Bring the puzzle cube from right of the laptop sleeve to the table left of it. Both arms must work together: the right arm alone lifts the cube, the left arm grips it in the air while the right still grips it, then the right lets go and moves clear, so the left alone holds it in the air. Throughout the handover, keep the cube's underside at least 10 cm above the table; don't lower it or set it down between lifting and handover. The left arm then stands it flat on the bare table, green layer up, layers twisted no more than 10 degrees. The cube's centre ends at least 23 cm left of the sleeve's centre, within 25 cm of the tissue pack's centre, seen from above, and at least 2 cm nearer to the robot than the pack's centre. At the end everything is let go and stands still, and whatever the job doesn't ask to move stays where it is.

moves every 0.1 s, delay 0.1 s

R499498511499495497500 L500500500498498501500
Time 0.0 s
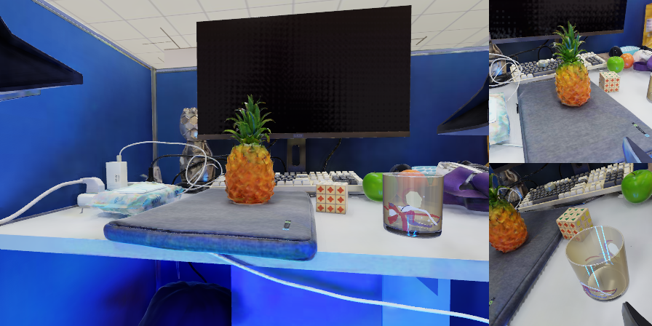C502 R562500321473522594592534519088 L453483317555499583583500445088

R498497523498490494500 L500500500496497502500
R495486533501484491500 L498499501494495503500
R493475539505481489500 L498499501493494503500
R494479527506487492500 L498500501495495502500
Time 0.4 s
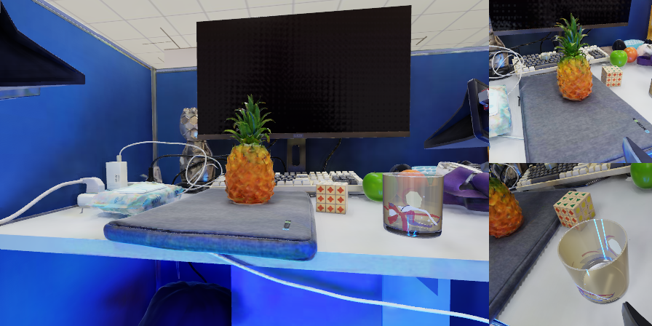C502 R562502329465533588592530526088 L454483317553506585585499447088

R494486526504487492500 L497500501495495502500
R494491532500484491500 L498499501493494503500
R495491525501487493500 L498498501495496502500
R494494524501487493500 L497499501495495502500
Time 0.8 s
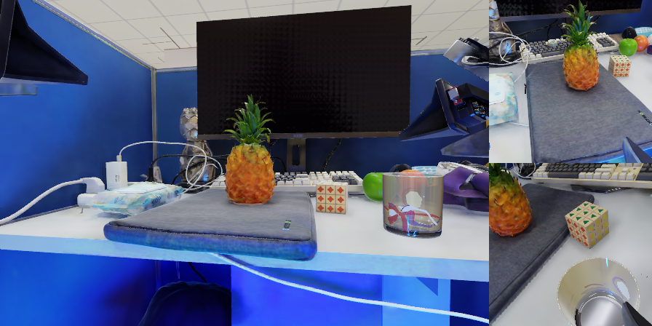C502 R561499340454537581589521541088 L453483317547514587588499452088

R494497530498485491500 L498500501493494502500
R495496523499488493500 L498498501495495501500
R493498521499487493500 L497499501495494501500
R492501528498484492500 L498499500493494502500
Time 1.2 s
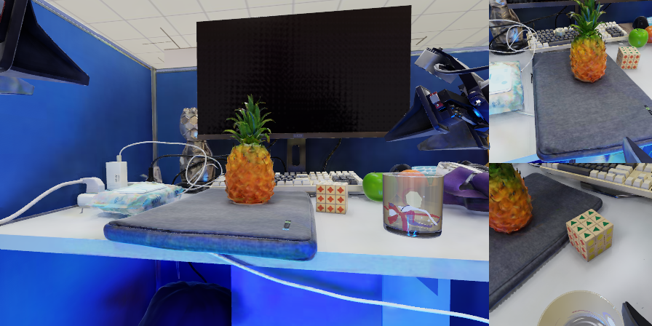C502 R560499350447544573584514553088 L453483317542521588590499457088

R493499522499487494500 L498498501495495502500
R492501521498487493500 L497499501495495502500
R491501528497484492500 L498499501493494502500
R493500520499488494500 L498499501495495501500
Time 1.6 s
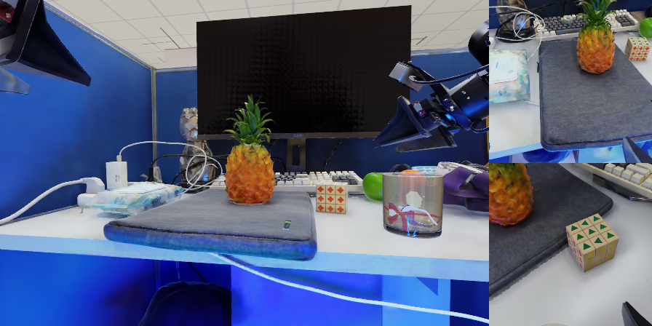C502 R559500360441552562576508565088 L453483317537529588593499462088

R492503518498487494500 L497499500495495502500
R490504527497484493500 L498499500493494503500
R492502520498487495500 L498499500495495502500
R492504515497488495500 L497500501495495501500
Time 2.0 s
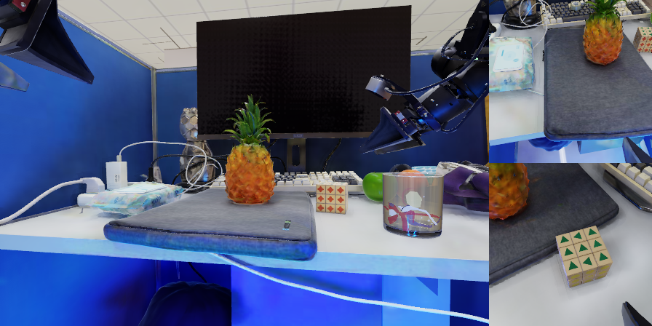C502 R557502370438560551565504576088 L453483317531537588594499467088

R492503518498488495500 L498499501495495501500
R492504519498488494500 L498498500495495502500
R495503509498492496500 L498499500497496501500
R496501508498493497500 L497500500497497501500
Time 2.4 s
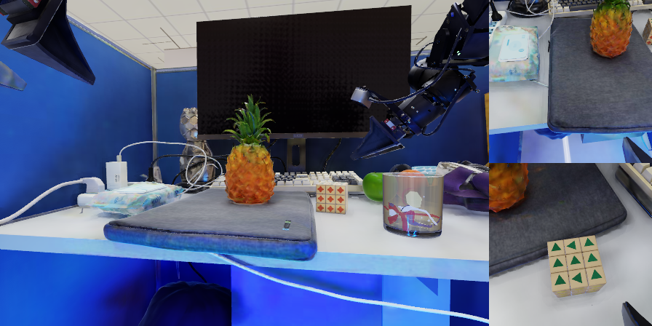C502 R555505378436566540555502584088 L453483317526543587596500472088

R496500510499494497500 L498499500497497501500
R495501509499494497500 L498499500498497501500
R495500507499495498500 L498499501498497501500
R496499506499495499500 L498499501498497501500
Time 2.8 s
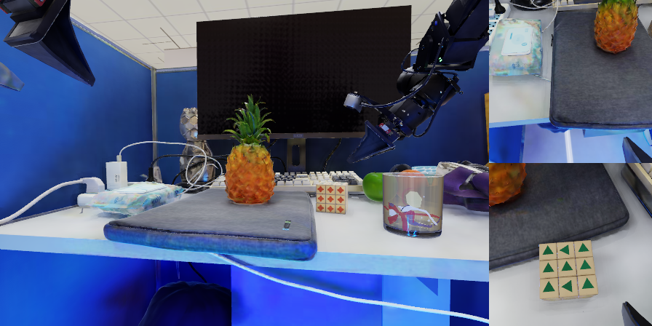C502 R555506381436569535549501587088 L453483317523547586597500474088

R497499506499496499500 L498498501
R497500505499496498500 L498498500499498501500
R496499505499496498500 L498498500499498501500
R496498503499496499500 L498499501
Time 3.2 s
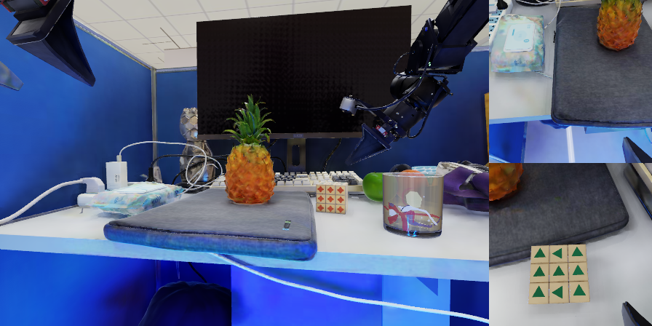C502 R554507384437571531545501589088 L452483317521548585597500476088

R497497501
R498497499
R498497499
R498496500
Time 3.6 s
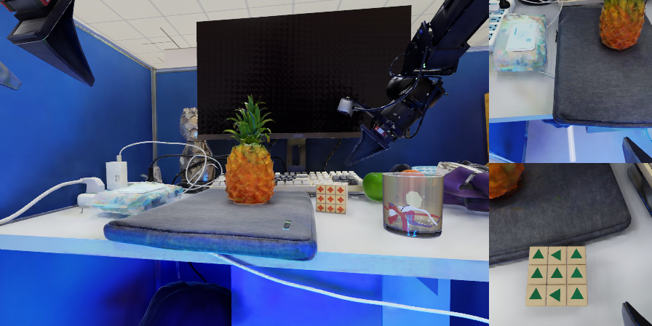C502 R554507385437572529543501590088 L452483317520549585597501477088

R498496500
R498497500
R498498499
R498498499
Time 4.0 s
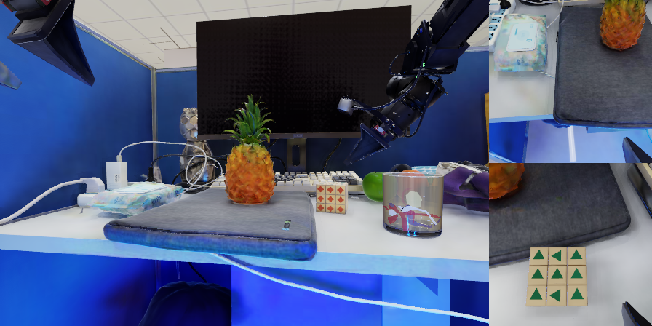C502 R554507385437572529543501590088 L452483317520549585597501477088

R499499500
hold
hold
hold
hold
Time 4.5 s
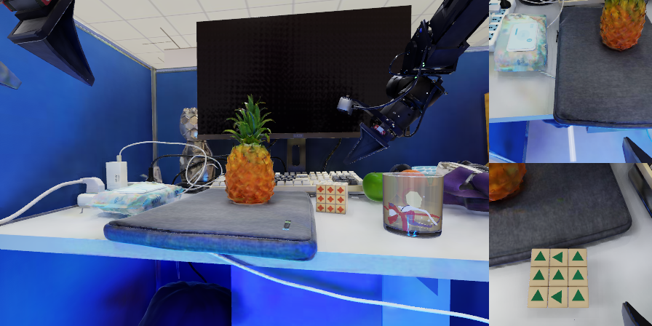C502 R553507385436572529543502590088 L452483317520549585597501477088

R496511501
R493523503499500499500
R490533504499500498500
R491536504499501497500
R493535505500502497500
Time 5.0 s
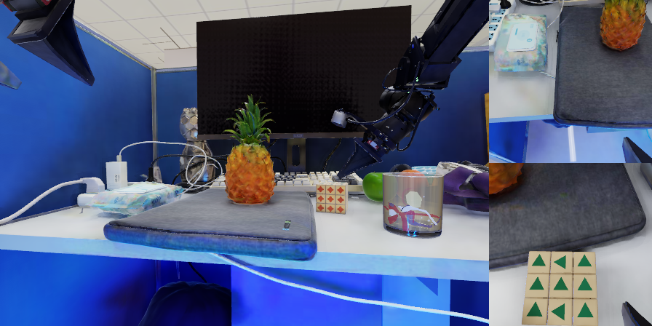C502 R550515385436572527541502591088 L452483317520549585597501477088

R493533506
R497521505500501498460
R500509504500501499460
R503502503501501499465
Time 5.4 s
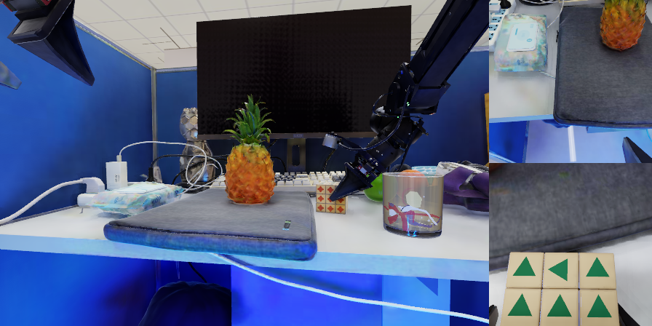C502 R547525386437573527541503591066 L452483317520549585597501477088

R503501502500501499483
R503501501500501499483
R502501501500501499483
R502486501 L506500503500506499500
R502471500 L512501507501511498500
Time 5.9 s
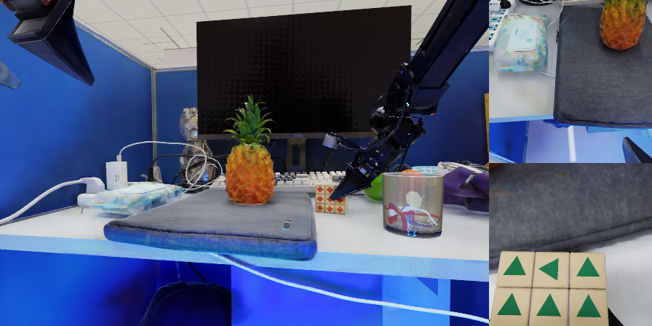C502 R547525386437573527542503591058 L452483317520549585597501477088

R500473499 L514501505502511498500
R498468494 L515501504502513498500
R496466488 L515500505503514498500
R495460485 L517500506503516497500
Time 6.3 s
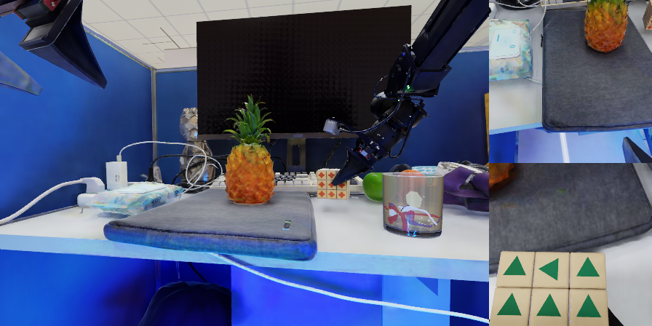C502 R548516386438574527543502590058 L455483320531548582594498466088

R495472490 L514500503502512498500
R494479482500497500490 L514500503503512498500
R492479474500494500490 L515500505503513498500
R490473468501492500490 L517500506503515497500
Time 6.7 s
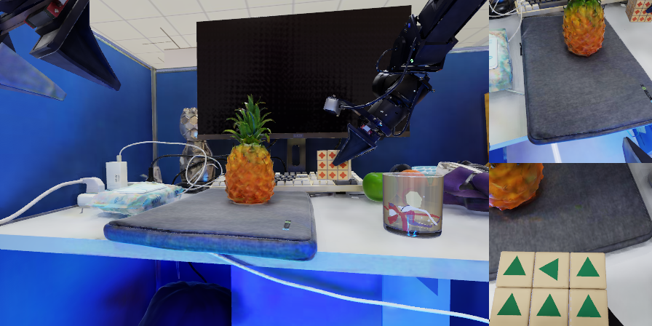C502 R546506380438574526541503591058 L459484322542545579589497454088

R491479478501494501490 L514498503503512498500
R490485475500492502490 L514498503503512498500
R488488468500490502490 L515499504503513497500
R486485461500488502490 L517500505504515497500
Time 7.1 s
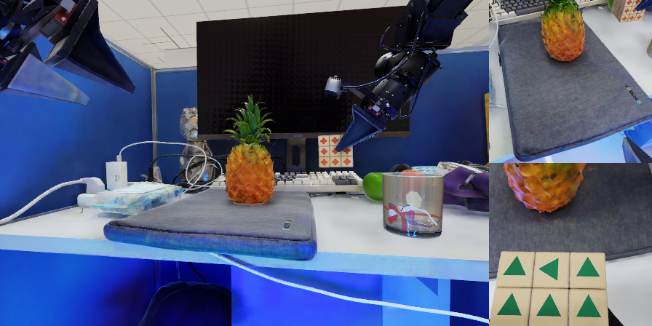C502 R544500371437575521534502594058 L463485324553543573582496443088

R489486473501491502490 L513498502503512498500
R486488474501491502490 L513497502504512498500
R482490469500490502490 L514498504504514497500
R478488463500489502490 L517496505504516496500
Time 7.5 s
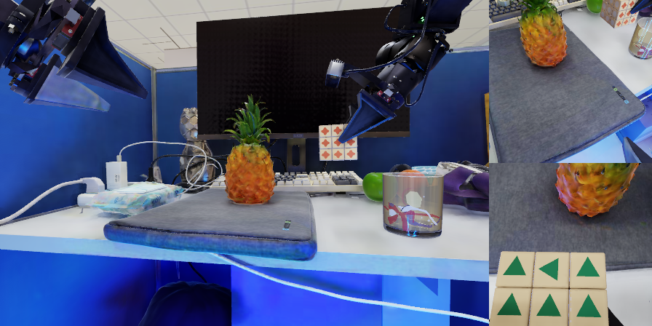C502 R540497360435575514523502597058 L467486326563541566574495433088

R484490474500492503490 L513496502504512497500
R481491478500492503490 L513494502505512497500
R474492476500491502490 L514495504505513497500
R467490471500489502490 L516496504504516497500
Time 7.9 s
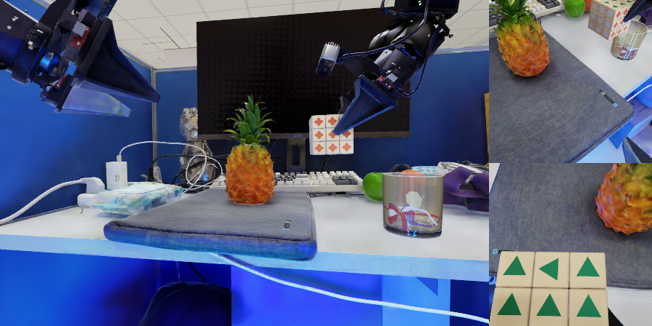C502 R533494351434574507513502599058 L471487328572538557564494423088

R478492480500492502490 L512494501504512497500
R477494485500493502490 L512495501505512497500
R470495486499491501490 L514496503505514497500
R462494483500489501490 L516496504505516496500
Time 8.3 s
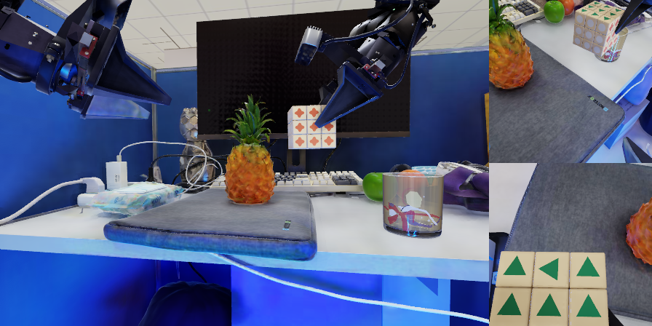C502 R523492344433574500501501600058 L475487331580535548553494416088

R475496489499493501490 L512494500504512497500
R479498493499495501490 L511495500504511497500
R478498495499495500490 L511496501504511497500
R476498493499494500490 L510497500503511497500
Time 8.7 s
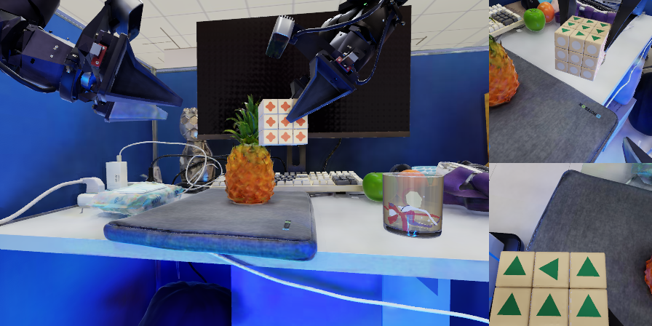C502 R513491340433574493491501600058 L479487333587532538542494409088

R480498494499495500490 L509496499504510497500
R486499495499496500490 L508496499503509497500
R490499496500497500490 L506496498503508498500
R494499497 L507496499503509498500
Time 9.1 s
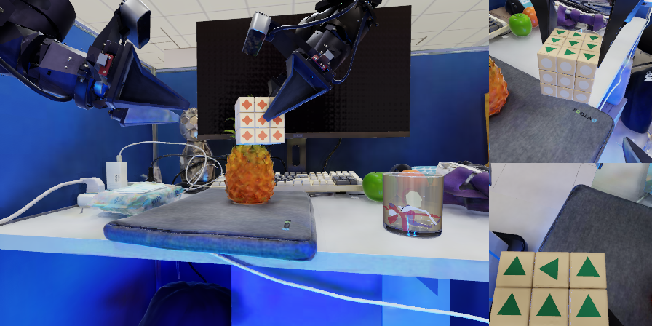C502 R506491339433574489485501599058 L481487334590530531534495406088

R498498499 L508497499503509498500
L508499498502510498500
L508498498502510497500
L509498498502510497500
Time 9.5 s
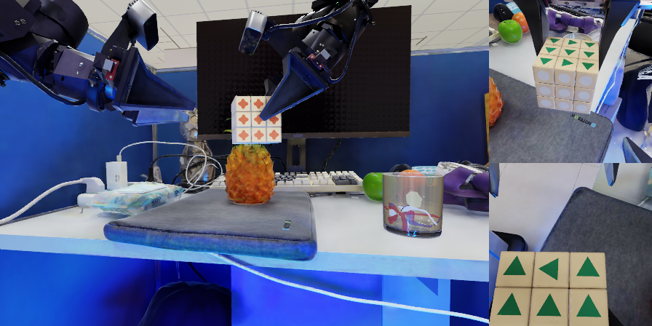C502 R505491338433574488484501599058 L483487336593528524526496404088

L507498498502509497500
L505497496502507498500
L503497495501505498500
L502497495501503499500
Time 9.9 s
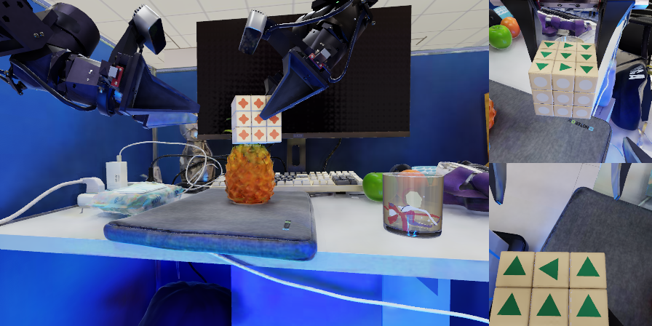C502 R505491338434574488484501599058 L485488337595526518520497402088

L502497495501503499500
L501497495501503499500
L501497495501503499500
L501497496
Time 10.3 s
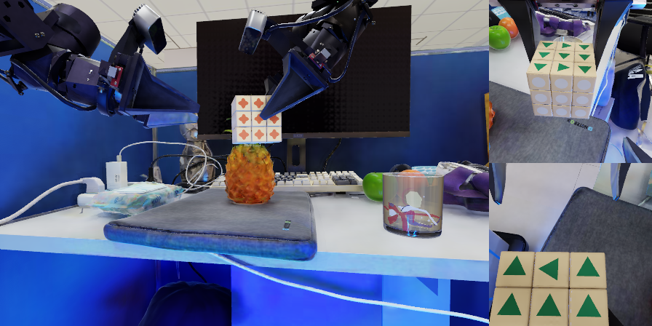C502 R505491338434574488484501599058 L485488336595526517518497402088

L501498497
L501499498
L500499499
hold
